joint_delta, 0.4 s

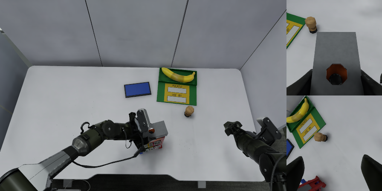R joints 3 51 -48 -1 54 47, 239 -296 267, 61 3 -79, -55 -70 -45, 74. L joints -37 87 -53 -55 30 77, 255 -8 192, 22 -69 -69, -95 -30 0, 53. Camera 17 27 952, 46 0 -89, 3 -100 2

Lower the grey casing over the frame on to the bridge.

R500500500500500500499 L502521521444481564495
